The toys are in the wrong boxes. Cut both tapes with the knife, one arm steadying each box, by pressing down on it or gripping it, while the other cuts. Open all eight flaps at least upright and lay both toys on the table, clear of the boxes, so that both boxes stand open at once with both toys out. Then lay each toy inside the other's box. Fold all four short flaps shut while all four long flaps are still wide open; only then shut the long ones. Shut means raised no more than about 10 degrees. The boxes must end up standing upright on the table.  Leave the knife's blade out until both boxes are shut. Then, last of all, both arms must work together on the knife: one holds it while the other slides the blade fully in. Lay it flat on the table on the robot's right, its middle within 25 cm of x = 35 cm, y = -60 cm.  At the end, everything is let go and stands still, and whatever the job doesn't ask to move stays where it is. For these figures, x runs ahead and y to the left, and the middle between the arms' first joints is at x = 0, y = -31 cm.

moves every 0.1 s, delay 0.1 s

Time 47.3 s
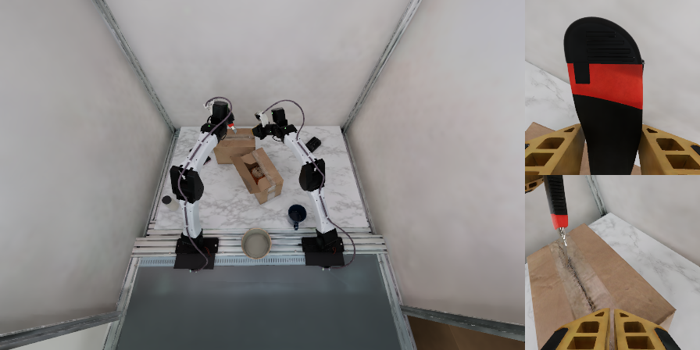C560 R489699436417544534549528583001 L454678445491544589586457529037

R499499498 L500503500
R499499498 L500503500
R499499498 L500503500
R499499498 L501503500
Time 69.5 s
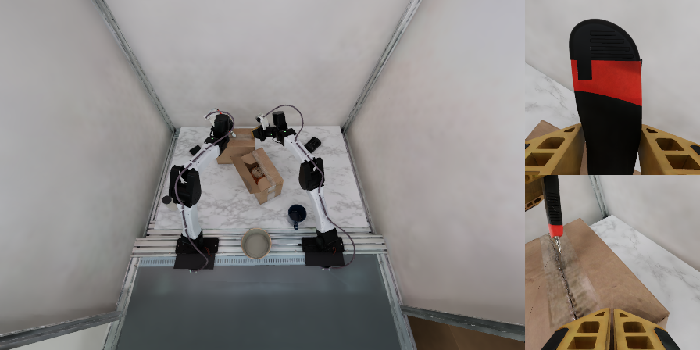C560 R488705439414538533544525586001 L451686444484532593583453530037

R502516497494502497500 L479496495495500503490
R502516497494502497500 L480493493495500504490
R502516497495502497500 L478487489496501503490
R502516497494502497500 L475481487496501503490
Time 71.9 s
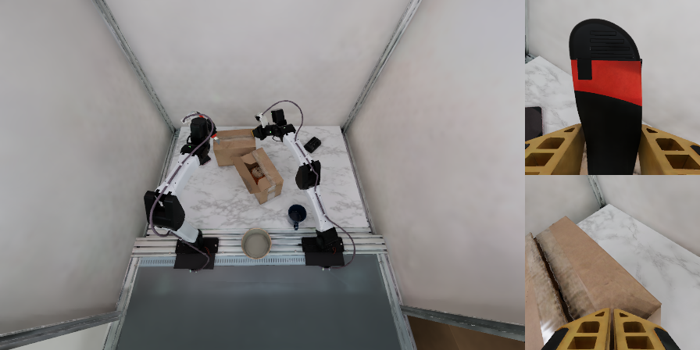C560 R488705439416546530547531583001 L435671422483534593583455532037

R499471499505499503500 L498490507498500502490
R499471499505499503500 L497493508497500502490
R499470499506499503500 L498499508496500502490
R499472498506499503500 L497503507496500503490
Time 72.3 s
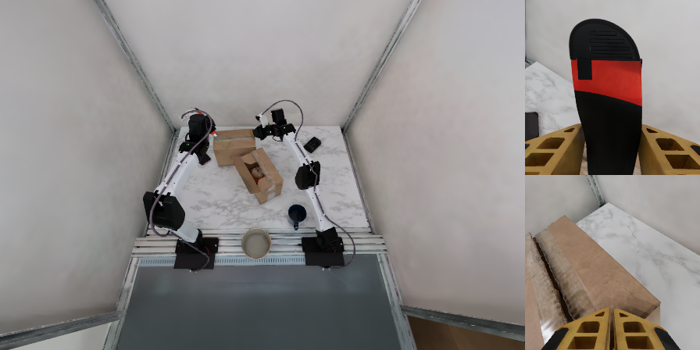C560 R489705439417547530548532582001 L435667422483532593583454531037

R499473499506499503500 L498506506496500503490
R499473499506499503500 L497505505496500502490
R499474499506499503500 L497505505496500502490
R499474499506499503500 L497505505496500502490
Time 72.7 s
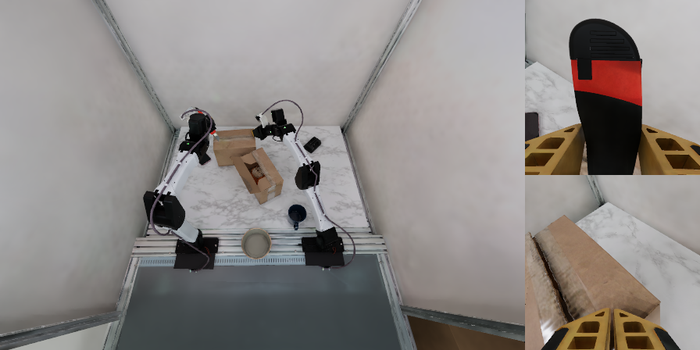C560 R489706439417547530548532582001 L435667423483533593583454531037

R499475499506499503500 L499504504497500502490
R499476499505499503500 L499502502
R499478499505499503500
R499483500505499502500 L499498501
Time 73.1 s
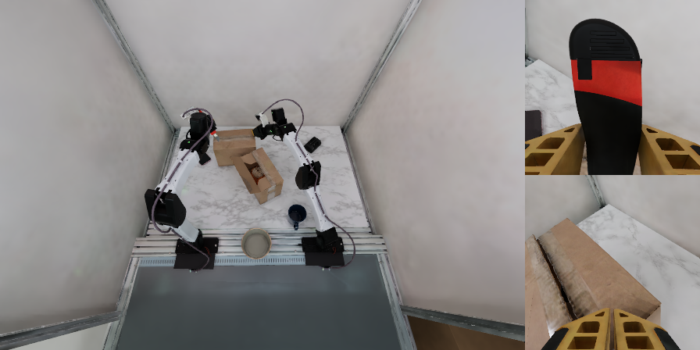C560 R489703439417546531548531582001 L435668424483536592584457532037

R498488501504499502500 L499498501
R498495501
R498501501
R498502501
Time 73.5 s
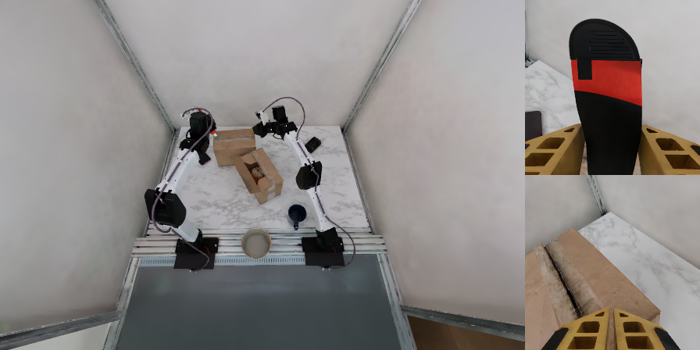C560 R489699439416544532547529583001 L435668424483535592584457532037

hold
hold
hold
R499505499 L506508510496498499490
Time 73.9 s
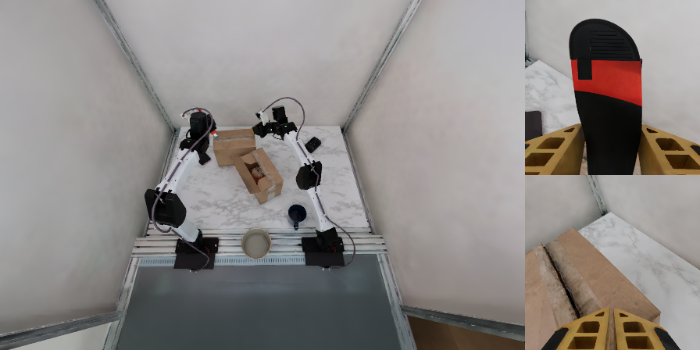C560 R489699439416544532547529584001 L435668424483535592584457532037

R498510498 L514516520491497498490
R498514497501500500500 L520524527487495497490
R499511498 L523531525485494498490
R500507499502501501500 L527534521484494498490
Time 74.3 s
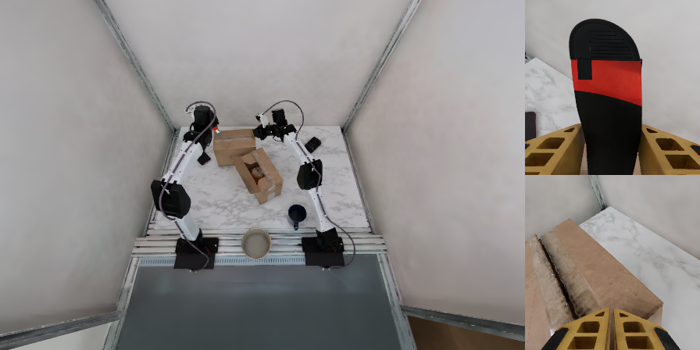C560 R489705438416545531547530583001 L438670432482541589583458536037

R501503500 L523531517485493499490
R500508500 L521527517488493498490
R500512500 L518524515490493498490
R501512500 L513519508492494499490
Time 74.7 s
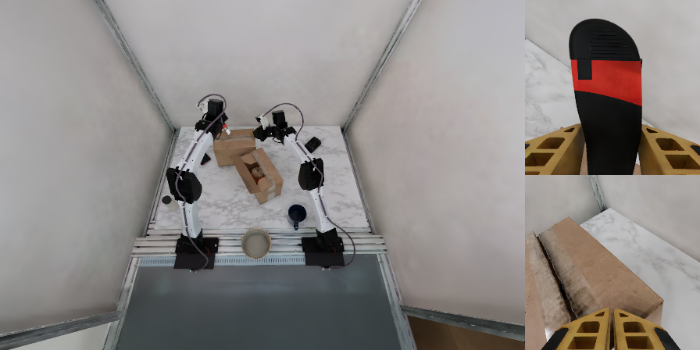C560 R489705438416543532546528584001 L445677442480551584581461543037

R501516500 L512517506494494499490
R502519499497501499500 L511515505496495499490
R502521499496501498500 L512512507497495498490
R502521498495501498500 L510512503497496499490
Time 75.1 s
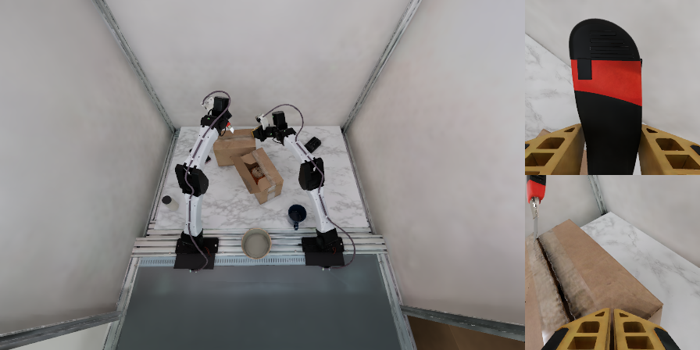C560 R488705439415540533545526585001 L449680447478553582579460547037

R502521498495501498500 L509514501497496499490
R502521498495501498500 L508516498498497500490
R502521498494501498500 L508514499499497500490
R502521497494502497500 L508515498499497500490
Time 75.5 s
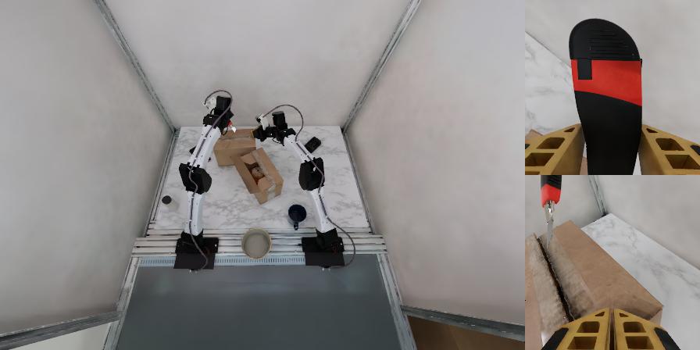C560 R488705439414539533545525586001 L450681449478554581577459548037

R502521497494502497500 L507517497499497500490
R502521497494502497500 L506520496498497500490
R503520498493502497500 L506516495
R503520498493502497500 L505505495
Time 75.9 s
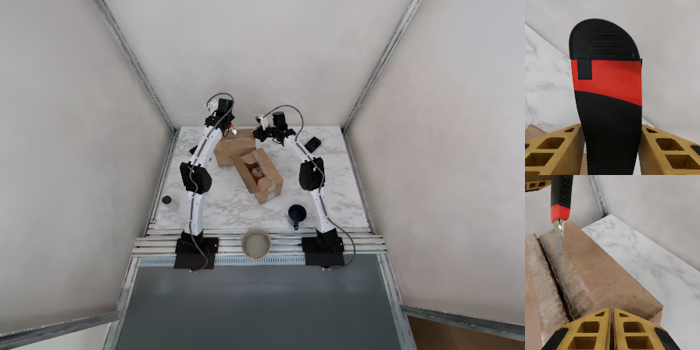C560 R488705439414539534545525586001 L451687449477557579577461550037

R503520498493502497500 L505498496503498500490
R503519498493502497500 L505494496503498500490
R503518498494502497500 L505491495504498500490
R502517498494501497500 L505489495504498499490
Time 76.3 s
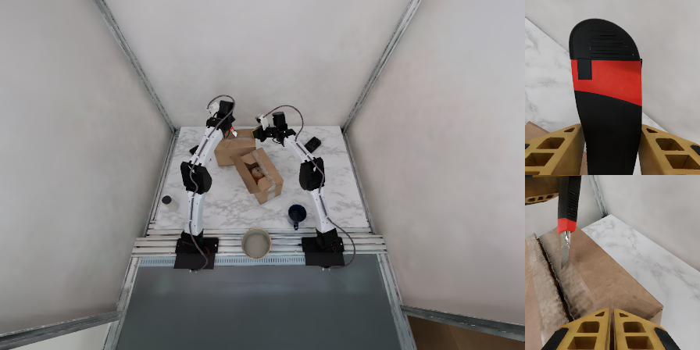C560 R488705439414539534545525586001 L451690449477558578577462551037

R502517498494501497500 L505490495503498499490
R502516498494501497500 L504488494503498499490
R502516498494501497500 L503489495
R502516498495501498500 L500490496
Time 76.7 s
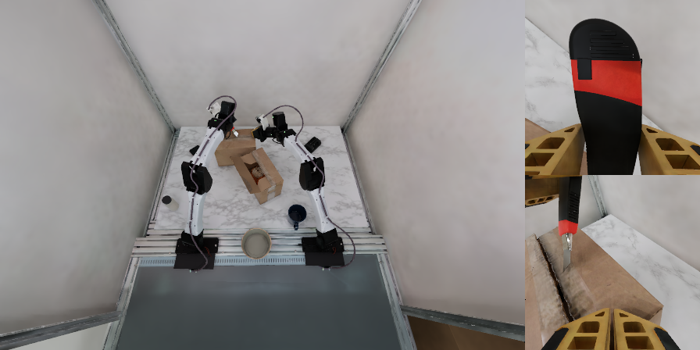C560 R488705439414539534545525586001 L452690449476557579577461551037

R502516498495501498500 L497491498
R502516498495501498500 L496495499
R502516498495501497500 L497499500
R502516498495501497500 L498502501
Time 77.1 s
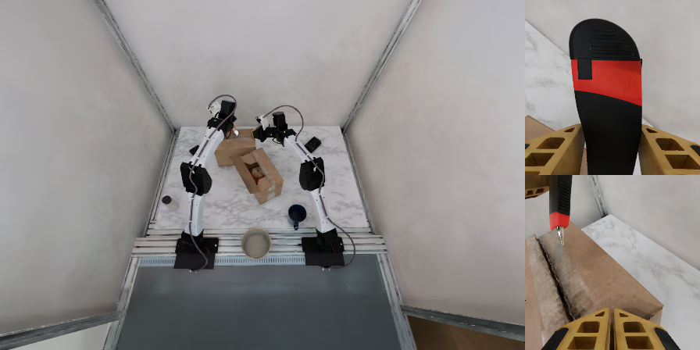C560 R488705439414539534545525586001 L453687448476555580576460551037

R502516498495501497500 L498503501
R502516498495501497500 L499503501
R502516498495501497500 L499503501
R502516498495501497500 L500503501
R502516498495500497500 L500503501
R502516498495501497500 L501503501
R502516498495501497500 L500503501
R502516498495500497500 L500503501
R502516498495501497500 L501504500
R502516498495501497500 L501506500
R502516498495500497500 L501507499
R502516498495500497500 L501509499
R502516498495501497500 L500506497
R501516498495500498500 L500501496
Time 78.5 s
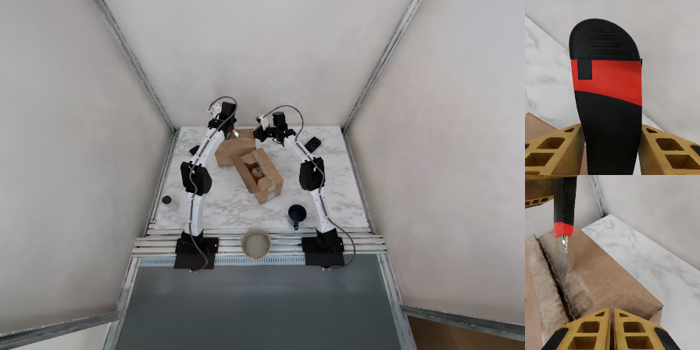C560 R488705439414539534545525586001 L453690447476557579576461552037

R502516498495500497500 L500500494
R502516498495500497500 L500503493
R501516498495500497500 L500505491
R501516498495500497500 L501508490
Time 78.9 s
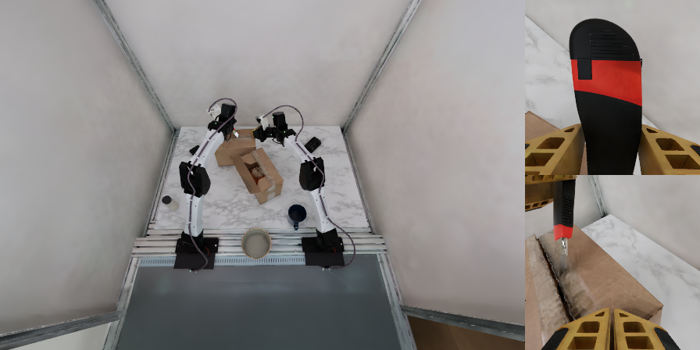C560 R488705439414539534545525586001 L452690447476555580576459551037

R501516498495500498500 L501510489
R502516498495500498500 L502512488497501502490
R501516498495500498500 L503506489498501502490
R501516498495500498500 L503498490
